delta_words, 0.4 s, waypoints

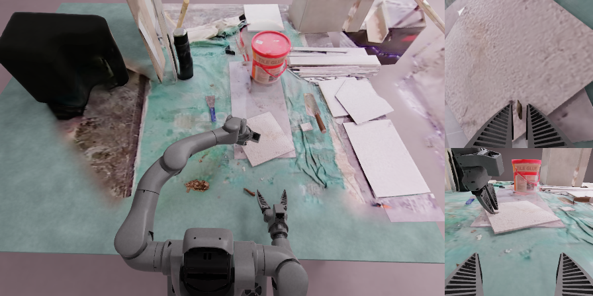R 229 1119 423, 2 36 93, 100 -3 -1, 119. L 124 1152 739, 20 92 34, -32 39 -86, 21. Camera 1187, -1 86 52, 100 1 0

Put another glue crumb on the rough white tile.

R close 1 L left 16 up 18 near 1 tipnear 1 ccw 2 tipleft 1 open 1
